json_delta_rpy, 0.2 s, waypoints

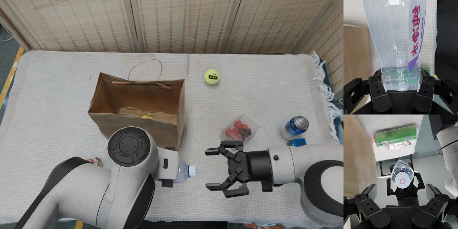R 322 -113 269, -1 94 -33, -99 4 16, 85. L 318 58 209, 3 1 -100, -100 7 -3, 55. Camera 209 -13 906, 39 0 -92, 1 -100 1

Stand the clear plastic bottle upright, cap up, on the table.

{"right": {"position": {"x": -1.9, "y": 18.1, "z": -7.9}, "rotation": {"roll": -1.0, "pitch": 16.4, "yaw": -7.2}}, "left": {"grip": 0.19}}
